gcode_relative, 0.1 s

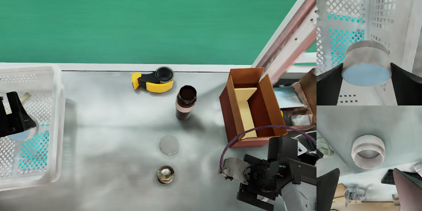R 172 -328 89, 1 3 -100, 92 -40 0, 86. L 364 374 250, 52 -4 -86, 14 -98 13, 72. Camera 149 0 786, 43 -3 -90, -6 -100 0

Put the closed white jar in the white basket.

T1 G91 G1 X-0.5 Y0.4 Z-1.5 A0.1 B0.4 C-0.1 S87.0
T2 G91 G1 X-2.8 Y9.5 Z-24.9 A-0.4 B6.5 C3.2 S30.1
